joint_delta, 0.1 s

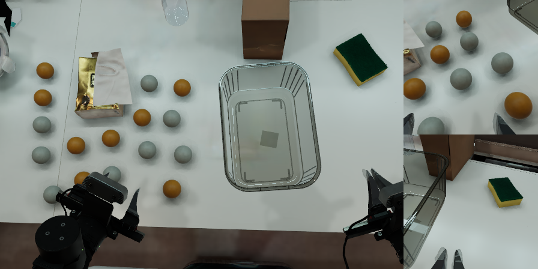R joints 16 29 19 -12 0 -2, 256 -223 169, 89 28 -36, 31 -95 2, 6. L joints -16 29 22 -25 1 14, 236 228 130, 78 -27 -56, -42 -89 -17, 59. Camera 150 9 845, 25 9 -96, 3 -100 -8

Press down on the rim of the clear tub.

R518565541492441468499 L444605566443490532499
